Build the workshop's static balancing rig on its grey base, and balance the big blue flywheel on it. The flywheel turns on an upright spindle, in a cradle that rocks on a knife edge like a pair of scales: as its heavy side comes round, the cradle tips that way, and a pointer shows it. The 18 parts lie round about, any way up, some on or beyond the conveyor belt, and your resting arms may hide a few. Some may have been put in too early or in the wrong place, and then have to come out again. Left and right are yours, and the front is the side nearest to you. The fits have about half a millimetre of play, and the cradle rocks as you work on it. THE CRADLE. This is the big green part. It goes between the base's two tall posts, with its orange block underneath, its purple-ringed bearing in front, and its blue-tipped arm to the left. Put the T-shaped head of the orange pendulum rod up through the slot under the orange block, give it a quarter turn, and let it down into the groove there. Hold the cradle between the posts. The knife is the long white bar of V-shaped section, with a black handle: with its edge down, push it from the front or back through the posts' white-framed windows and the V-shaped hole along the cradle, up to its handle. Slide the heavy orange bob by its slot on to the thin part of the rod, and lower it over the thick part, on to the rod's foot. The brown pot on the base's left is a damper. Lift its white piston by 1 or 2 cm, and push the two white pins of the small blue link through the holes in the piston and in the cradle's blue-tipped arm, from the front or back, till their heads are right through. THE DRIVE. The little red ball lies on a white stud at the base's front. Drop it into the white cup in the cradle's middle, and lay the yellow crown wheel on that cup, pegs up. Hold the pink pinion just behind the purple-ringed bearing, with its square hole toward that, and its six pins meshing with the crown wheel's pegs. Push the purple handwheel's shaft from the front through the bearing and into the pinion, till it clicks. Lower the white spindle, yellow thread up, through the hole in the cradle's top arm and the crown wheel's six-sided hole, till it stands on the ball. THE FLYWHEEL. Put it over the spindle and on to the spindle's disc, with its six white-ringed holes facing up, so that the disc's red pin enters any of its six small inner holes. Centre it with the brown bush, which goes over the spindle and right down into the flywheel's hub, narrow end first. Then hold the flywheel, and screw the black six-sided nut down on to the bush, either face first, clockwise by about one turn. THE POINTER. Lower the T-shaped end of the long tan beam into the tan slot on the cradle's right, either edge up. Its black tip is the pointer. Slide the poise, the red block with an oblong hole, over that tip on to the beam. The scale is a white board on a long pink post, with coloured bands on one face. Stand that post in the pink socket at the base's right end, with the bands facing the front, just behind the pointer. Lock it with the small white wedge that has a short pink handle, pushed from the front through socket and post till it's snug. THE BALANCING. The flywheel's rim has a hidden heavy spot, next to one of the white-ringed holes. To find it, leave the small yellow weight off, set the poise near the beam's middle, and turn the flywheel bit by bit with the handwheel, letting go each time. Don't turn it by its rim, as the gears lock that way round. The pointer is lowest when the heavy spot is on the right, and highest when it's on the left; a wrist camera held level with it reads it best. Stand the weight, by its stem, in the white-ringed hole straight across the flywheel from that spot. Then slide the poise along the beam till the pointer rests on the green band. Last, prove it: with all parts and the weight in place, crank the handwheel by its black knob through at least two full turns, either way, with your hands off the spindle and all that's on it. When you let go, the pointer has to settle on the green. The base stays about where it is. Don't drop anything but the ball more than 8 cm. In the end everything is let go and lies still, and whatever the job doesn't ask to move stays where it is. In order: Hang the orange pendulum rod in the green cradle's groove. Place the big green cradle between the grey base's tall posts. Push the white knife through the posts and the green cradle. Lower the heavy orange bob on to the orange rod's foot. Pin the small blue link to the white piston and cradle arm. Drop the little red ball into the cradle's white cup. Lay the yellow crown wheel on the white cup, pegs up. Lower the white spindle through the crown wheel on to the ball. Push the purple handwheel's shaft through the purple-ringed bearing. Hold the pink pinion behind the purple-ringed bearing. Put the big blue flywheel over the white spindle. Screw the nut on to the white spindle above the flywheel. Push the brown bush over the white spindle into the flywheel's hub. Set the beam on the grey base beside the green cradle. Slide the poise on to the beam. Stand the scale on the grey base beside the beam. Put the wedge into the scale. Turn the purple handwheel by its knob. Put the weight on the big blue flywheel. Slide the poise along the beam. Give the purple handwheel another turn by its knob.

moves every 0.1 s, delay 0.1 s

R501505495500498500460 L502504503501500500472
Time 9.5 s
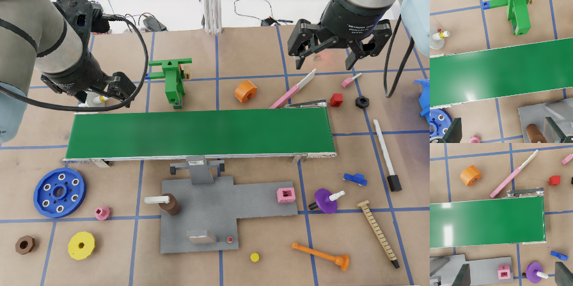C566 R545609335498600509600502497087 L440620324499599514599503487087

R502509491499495501460 L504508506503499500472
R505522477499488502460 L510521516507497499472
R508532464498482503490 L516532524510496499490
R512547448497475505460 L523547536515494499486
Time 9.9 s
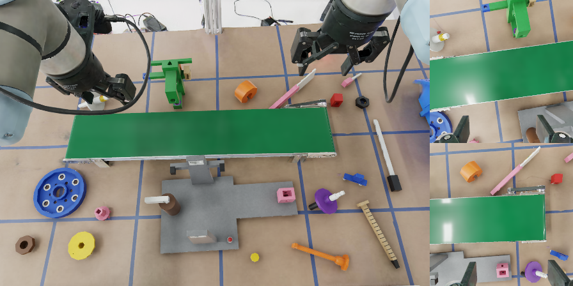C566 R546614330496600507600503506055 L442624328499598519599503489060

R515559436497469506474 L529558545518493498500
R517567428496465507488 L533567552521492498500
R518572423496463507488 L536571555523492498500
R518574421496461507500 L536572555523491498500
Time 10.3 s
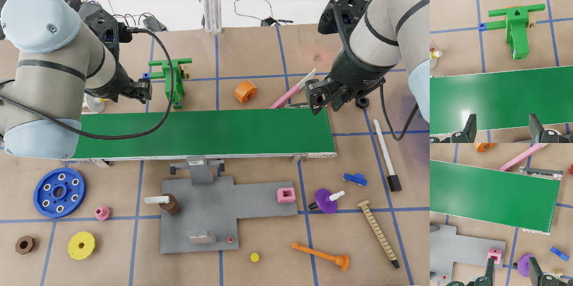C566 R551629313490599501594509533036 L449639340499594535600503496060

R518575420496461507500 L536570553523491498500
R518575419496461507500 L532563546520492498500
R518576419496461507500 L528555540518493498500
R518576419496460507500 L521542530514495498500
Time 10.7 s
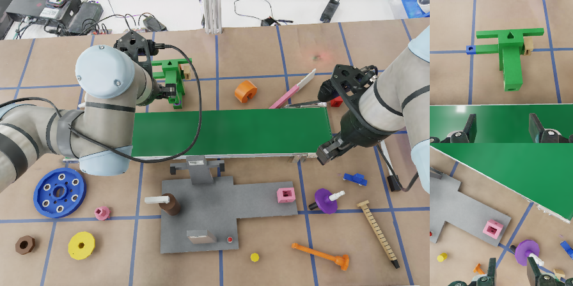C566 R555648294485599493578516561036 L457655352497586551600502503060

R518576418496460508500 L516532522510496499500
R518575420496461508500 L510520514506498499500
R518573421496462508500 L506512508504499500500
R516565430496466507500 L503507504
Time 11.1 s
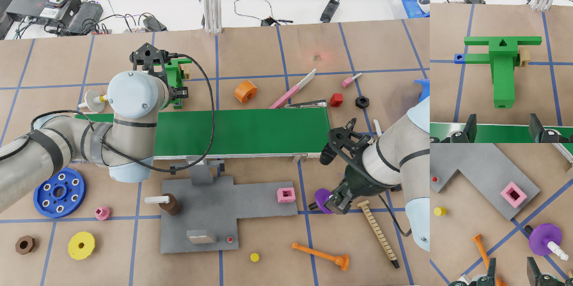C566 R559664277483597485556522580036 L460660356497583556600500505060

R515558438497470505500 L502503502
R511545452497476504500 L501502501
R508533464498482503500
R505521477499489502500
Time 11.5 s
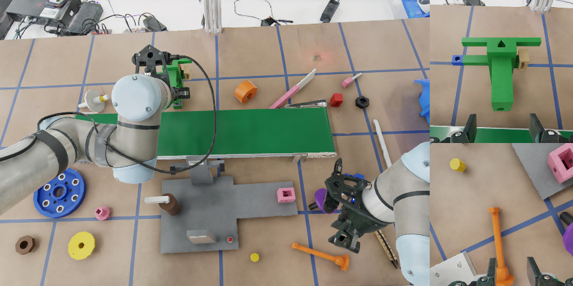C566 R563677262483596478533527590036 L460661357496582557600501506060

R503512487500493501500
R502506493500497501500
R501503497
hold
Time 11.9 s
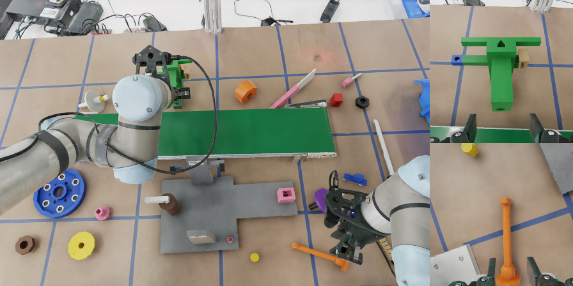C566 R564680260483596477530528591036 L460661357496582557600501506060

hold
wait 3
R499505499 L500504503
R498510498 L500508506
R496523495 L499519514
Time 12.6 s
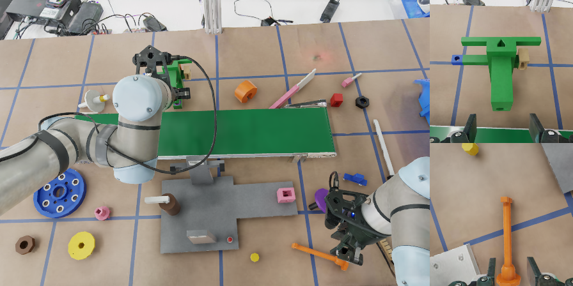C566 R564681259483596477530527592036 L460662357496582557600501506060

R494534492 L499528521
R493539490 L498532524
R493540489 L498533525
R493537489 L499531524
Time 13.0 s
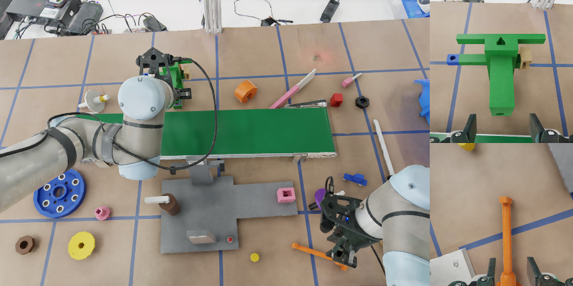C566 R562688258483596477530527592036 L460669361496582557600501506060

R493535490 L499529522
R494530491 L499525519
R494525493 L499521517
R496518495 L499514512
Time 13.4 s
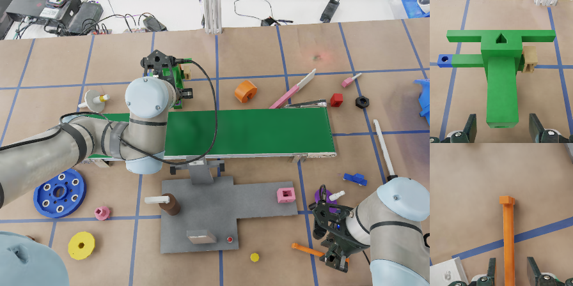C566 R561697255483596477530527592036 L460676367496582557600501506060

R497511497 L499509508
R498506498500500500464 L499505505500500499460
R499503499500500500464 L499502503500500499460
R499501499500500500464 L499501503500500500460
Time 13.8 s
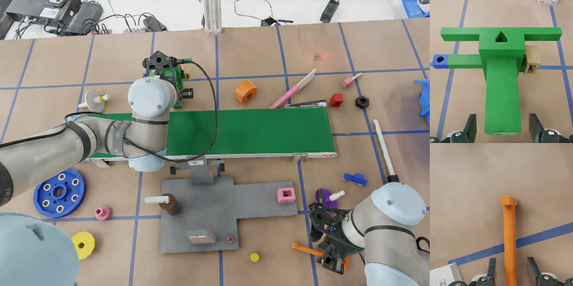C566 R560699255483596477530527592030 L460678368497582557600500506053

L499500502
R500500499499500500476 L500500502500500500460
R500500499499500500488 L500500501500500500467
R500500500499500500488 L500500501500500500467
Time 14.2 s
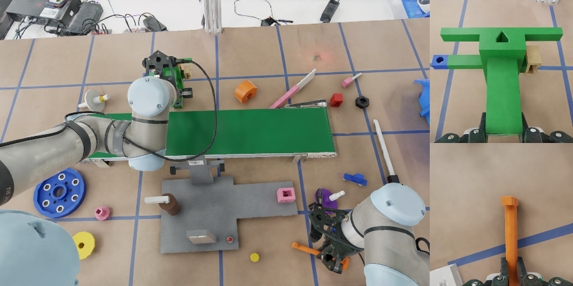C566 R560699255483596477530527591012 L460678368497582557600500505033

R500500500500500500488 L500499500500500500467
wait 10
L500494500
L500487500
L500474500
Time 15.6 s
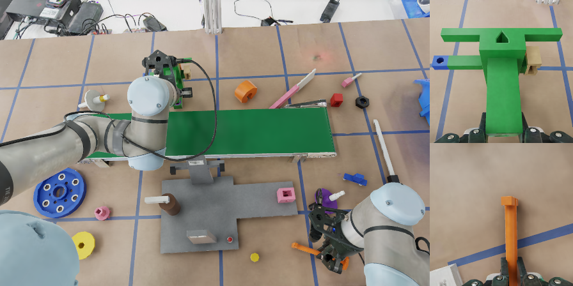C566 R560699255483596477530528591012 L460676368497582557600500505033

L500462500
R500494500 L499452494496496499490
R500487500 L499445487493492498490
R498475500500499501490 L499436473486484495490
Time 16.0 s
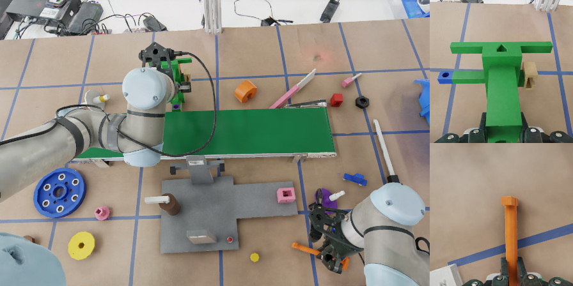C566 R560698255483596477530528591012 L459666367496584554600500508033

R497464502 L500428461481478493490
R488462506500497507490 L503421448475472490490
R480462509501496512490 L506417438471468488490
R463461516501493522490 L510414431469464484490
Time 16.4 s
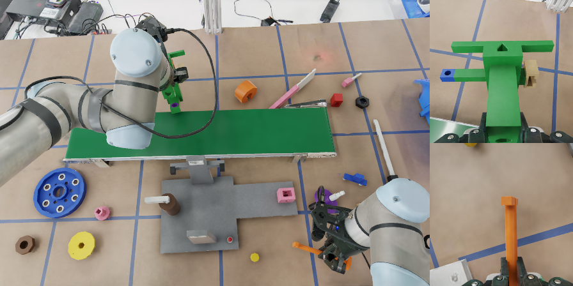C566 R559691255480595476527529592012 L460651358493592539596496526033

R449460522502491530490 L514413425468462482490
R434456528503488539490 L519415421468460478490
R424452533503487545490 L522416418468458476490
R417448536504485550490 L526420416469457472490
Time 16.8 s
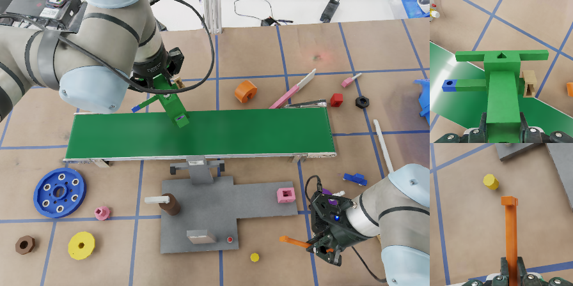C566 R543680261454585474508533594012 L465629338503599509579492560033

R413445538504485552490 L530423415470456470490
R411444539504484554490 L534429414472455467490
R410443540504485554490 L536433415474455465490
R411444540504485554490 L538440415477455462490
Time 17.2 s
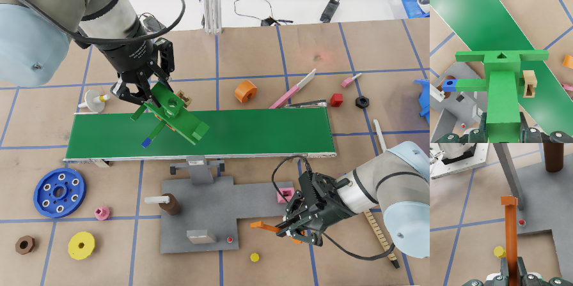C566 R524668269428562468484530594012 L471613320526596494554491584033

R412445540503485554490 L539446416480455460490
R419449537503486549490 L539453418483455459490
R426454535503488545490 L538458420486456459490
R442459528502491535490 L533466429490460462490
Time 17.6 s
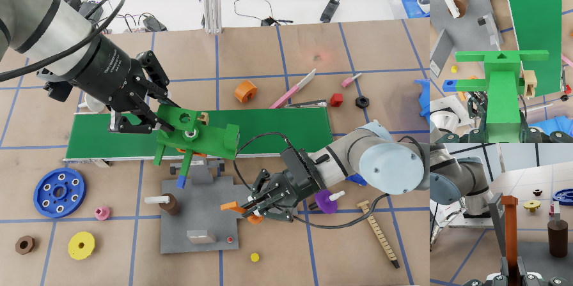C566 R501654278413523457459514590012 L482599297562579498511494599033

R456462521502494526490 L529472437493465465490
R472467514501496516490 L521481452496473473490
R484471508501498509490 L516487464497480479490
R492480505500499505490 L510492477498487487490
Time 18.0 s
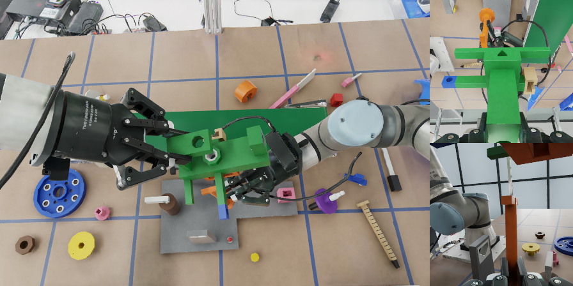C566 R493646282412509454454506589012 L487594285577563512486498599033

R496487503 L506496487499492492490
R498492502 L503498493499496496490
R499496501 L501499497500498498490
R500498501
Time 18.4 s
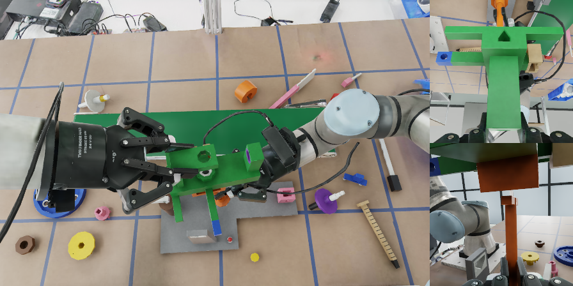C566 R492643282412507453454505588012 L489593282580558516480500598033

hold
hold
hold
hold
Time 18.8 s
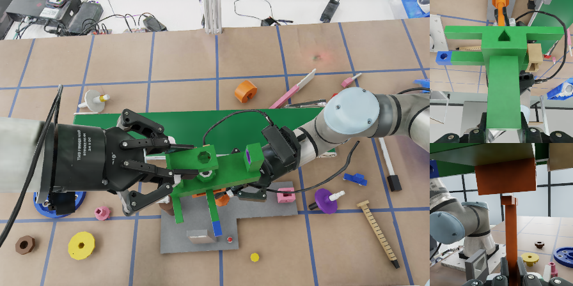C566 R492643282412507453454505588012 L489593282580558517480500598033

hold
R497501501501499503490
R494502503501498506490
R494499503501498506490
R495496502501499505490
R497494501500499503490
R498492500
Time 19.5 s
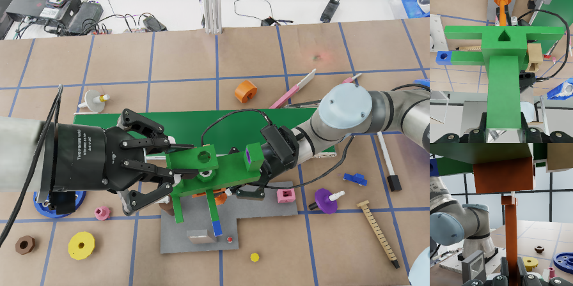C566 R491643283412504452452502588012 L489593282580558516480500598033

R500494500
R501496500
R502497500
R503498500
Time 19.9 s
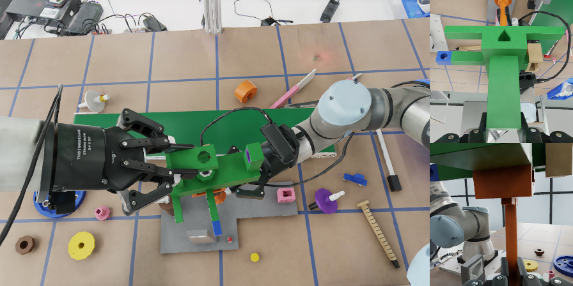C566 R491642283412503452452502588012 L488593282580558516480500598033

R501498500500500503490
R499498500499500506490
R497497499499500508490
R495497499498500509490
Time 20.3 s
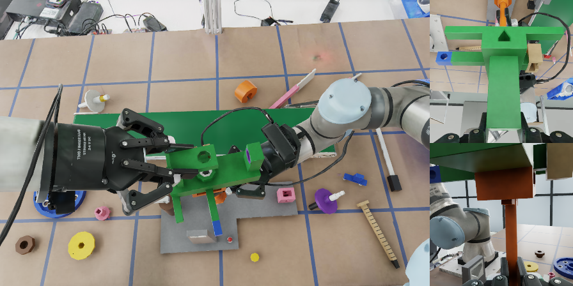C566 R491641283412499452452501588012 L488593282580558516480500598033

R495498499498500507490
R495498499498500507490
R495498499498500507490
R495498498499500507490
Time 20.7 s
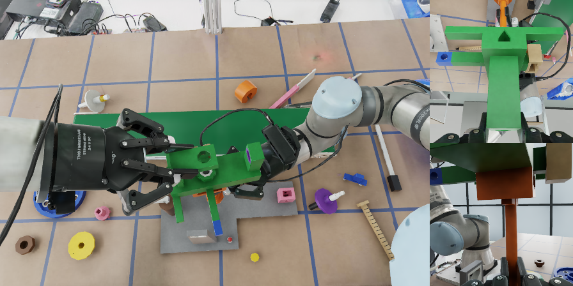C566 R490641283412493452452499588012 L488593282580558516480500598033

R494497498499500507490
R494495498499500507490
R495494498499500506490
R496494499499500504490
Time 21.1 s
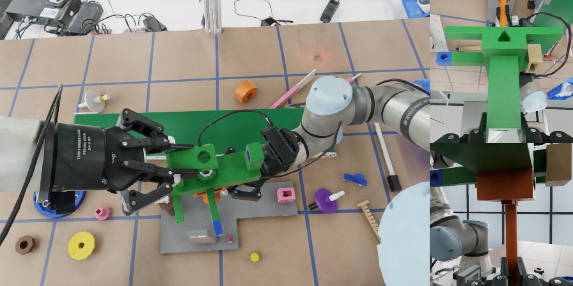C566 R489640283413488452452497588012 L488593282580558517480500598033

R497493499
R498494499
R499495499
R499497499
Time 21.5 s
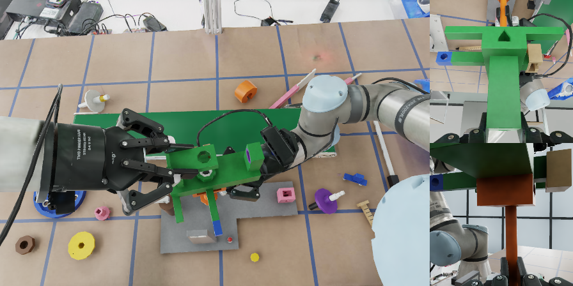C566 R489638283413486452452497588012 L488593282580558517480500598033

R499498499
R499498499
hold
hold
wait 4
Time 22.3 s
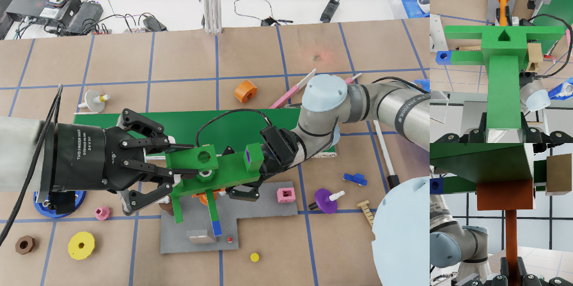C566 R488637282413486452452497588012 L489593282580558516480500598033

hold
R501496500
R501491501
R501491501
R501493501
R501496501
R501498501
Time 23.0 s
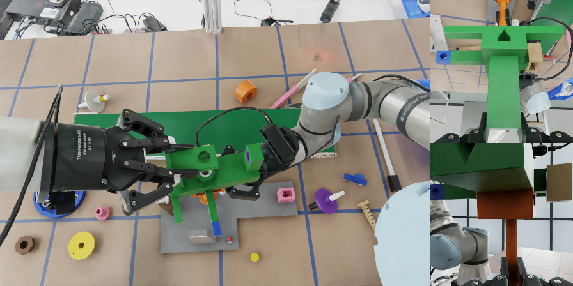C566 R488636282413486452452497588012 L489593282580558516480500598033

hold
hold
hold
L500500501499504500490
L500500501499507500490
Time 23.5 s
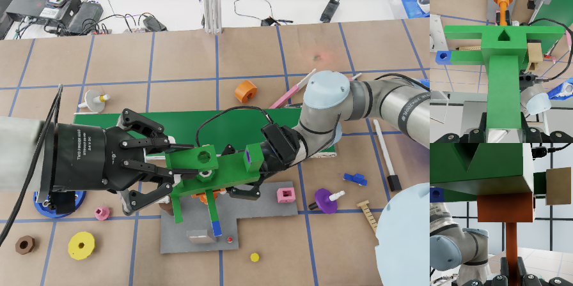C566 R489635283413486452452497588012 L489593282580558516481500598033

L500499502499515500490
L500499503499521500490
L500499503499526500490
L500499504499529500490
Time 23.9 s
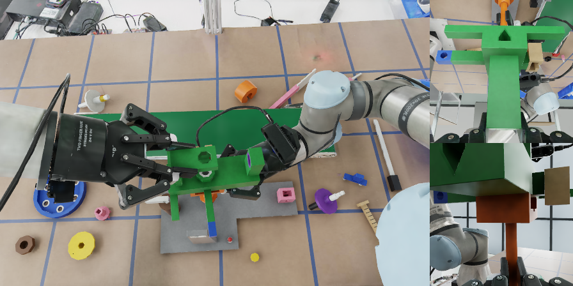C566 R489635283413486452452497588012 L489593283581558503496501600033

L500499504499530500490
L500499503499531500490
L501499503498531500490
L501499503498532500490
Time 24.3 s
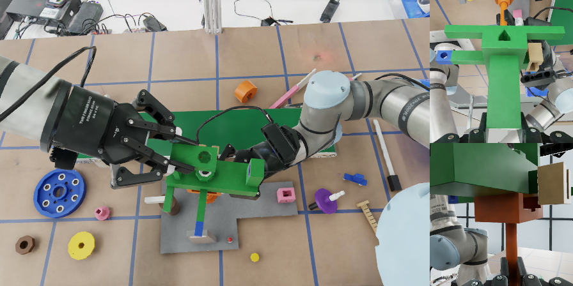C566 R489635283413486452452497588012 L489593284579558482521502598033

L501499503498532500490
L501499503498532500490
L502500503499532500490
L502500503499532500490
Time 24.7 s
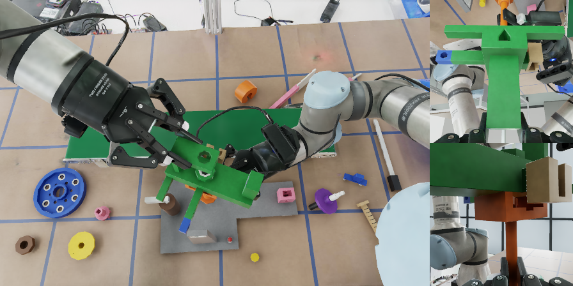C566 R489636283413486452452497588012 L489593285571558461546504589033

L502500503499532500490
L502500503498532500490
L503500503498532500490
L503500502498532500490
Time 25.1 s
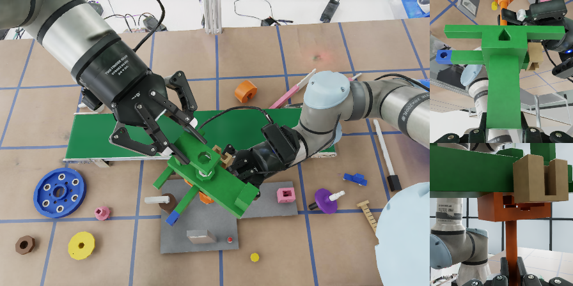C566 R489636283413486452452497588012 L489593285560558445565504576033

L503500502498532500490
L503500502498532500490
L503500502499532500490
L503500502499532500490
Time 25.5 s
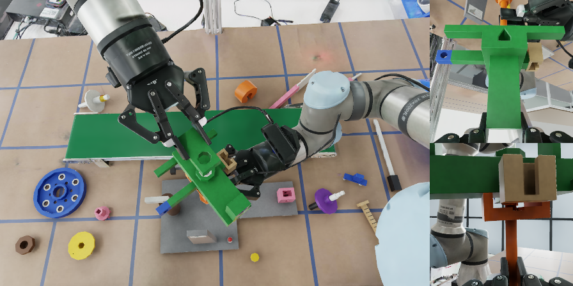C566 R489636283413486452452497588012 L490593286541557429585505553033

L503500501499532500490
L504500501499531500490
L503500501499527501490
L503501501499522501490
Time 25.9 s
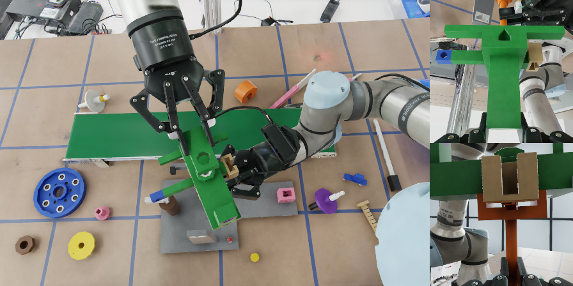C566 R489636283413486452452497588012 L491593286522556420595506530033

L502501501499515500490
L501501500499509500490
L501500500499505500490
hold
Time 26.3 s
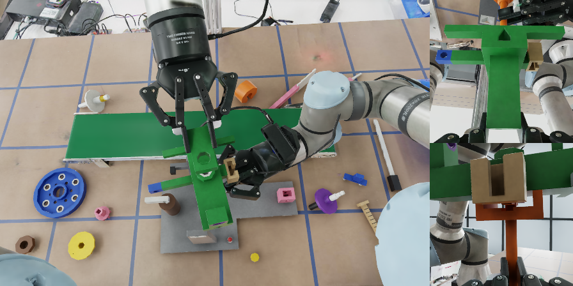C566 R489636283413486452452497588012 L491593287514556418598506521033

hold
hold
hold
hold
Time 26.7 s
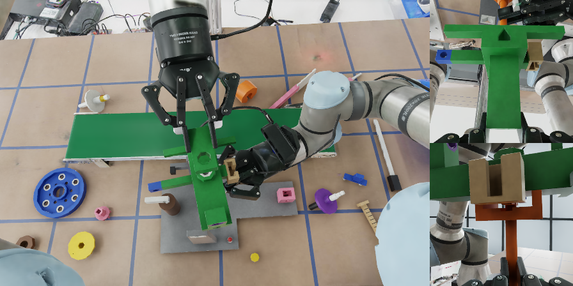C566 R489635283413486452452497588012 L492593286513555418598506520033

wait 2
R500501500501500501490
R500502501502500500490
R500503501
R501503501502500500490
R501503501
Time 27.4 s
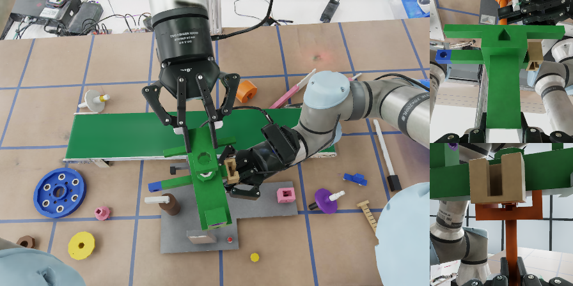C566 R489636283413486452452495588012 L492593286513555418598506520033

R500503501
R500503501
R500503500
R500503501
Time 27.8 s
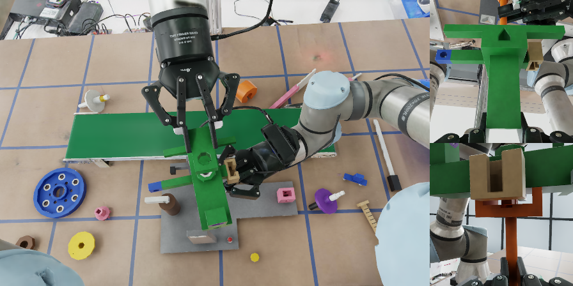C566 R488637283413487452452495588012 L492593286513555418598506520033

R500502501
R500502502
R500502502
R500502502
R500502502
R500502502
R500502502
R500502501
R500502500
R500502500
R500502499
R500502499
R500502499
R500502499
R500502499
R500502500
R500502500
R500502500
R500502500
R500502500
R500502500
R500502500
R500502500
R500502500
R500501500
R500500500
R500499500
R501499500 L499500501
R501499500499500499490 L499500501499500499490
R501499500499500498490 L498500502498500498490
R501499500 L498500502497500498490
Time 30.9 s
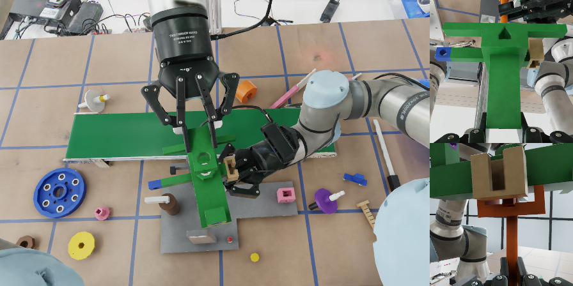C566 R488637284413487452452495588012 L491593287514555418598506520033

R502499500499501497490 L498501503497500498490
R502499501499501497490 L498501503496500498490
R502499501499501497490 L498502503496500498490
L498502503497500498490
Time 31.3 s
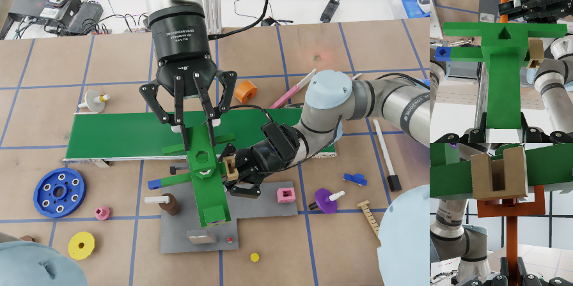C566 R489636284413489453453497588012 L491593287515552416598504520033

L498502503497500498490
L498502503497501498490
L498501503496501498490
L498501503496501498490
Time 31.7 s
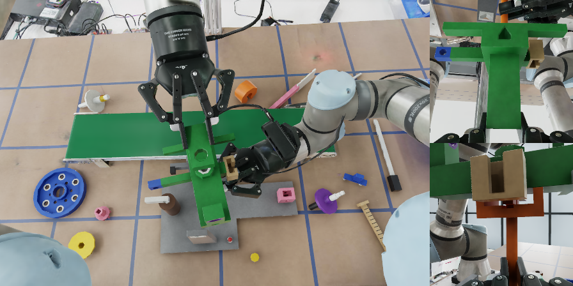C566 R489636284412490453453498588012 L490593288516551415598503520033

L499501502497500499490
L499501502
hold
hold
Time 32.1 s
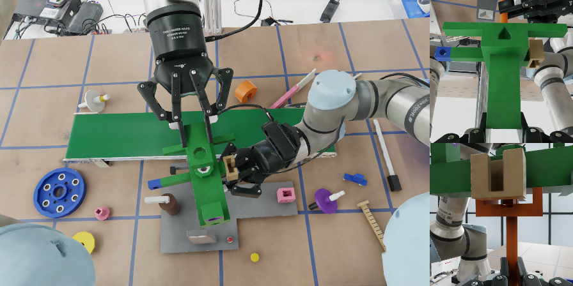C566 R489636284412490453453498588012 L490593288516549414598502520033

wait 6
R500500501
R500500501
R500501502
R500501502
R500502501
R500502501
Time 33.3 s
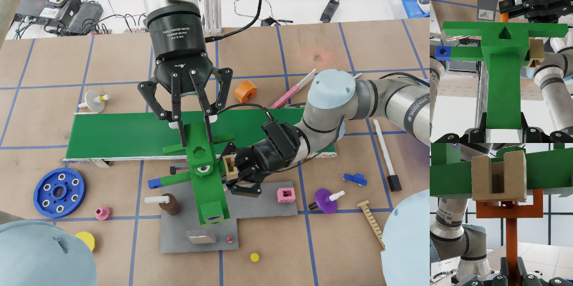C566 R489636284412489453453498588012 L490593289516548414598503520033

R500502500
R500502500
R500502500
R500502499
R500502499
R500502499
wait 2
R500500500502500500490
R500498501
R500498502
R499498503
